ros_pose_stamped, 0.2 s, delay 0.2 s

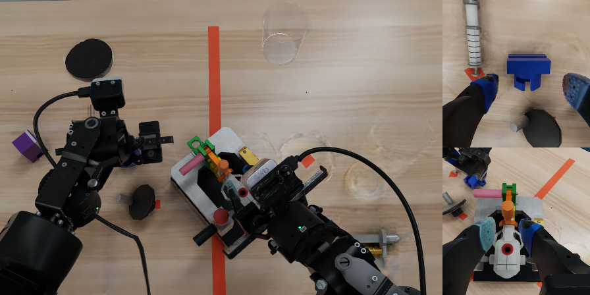R 300 -35 140, 69 53 -50, 62 -79 2, 24. L 378 141 44, 26 2 -96, 8 -100 0, 61. Camera 129 -4 816, 30 -1 -95, -4 -100 0
right_pose: {position: {x: 0.3000, y: -0.0348, z: 0.1403}, orientation: {x: -0.817, y: -0.287, z: -0.475, w: 0.157}}
right_gripper: {position: 0.0241}
left_pose: {position: {x: 0.3778, y: 0.1411, z: 0.0442}, orientation: {x: -0.990, y: -0.042, z: -0.132, w: 0.005}}
left_gripper: {position: 0.0608}

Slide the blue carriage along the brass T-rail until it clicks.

right_pose: {position: {x: 0.3002, y: -0.0346, z: 0.1403}, orientation: {x: -0.817, y: -0.287, z: -0.475, w: 0.157}}
right_gripper: {position: 0.0249}
left_pose: {position: {x: 0.3790, y: 0.1421, z: 0.0265}, orientation: {x: -0.990, y: -0.045, z: -0.132, w: 0.005}}
left_gripper: {position: 0.0620}
